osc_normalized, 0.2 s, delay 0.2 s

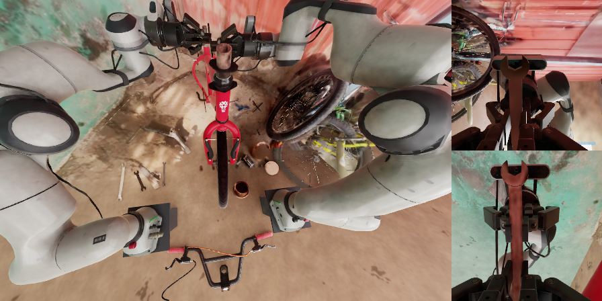R 647 -46 758, 0 100 0, 0 0 -100, 14. L 693 -30 758, -16 -99 0, 1 0 100, 14. Camera 102 -11 1106, 30 -9 -95, -12 -99 6

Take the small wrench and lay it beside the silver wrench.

[0.000, 0.000, 0.000, 0.000, 0.000, 0.000, 1.00, -0.001, 0.002, -0.001, 0.000, 0.000, 0.000, 0.99]
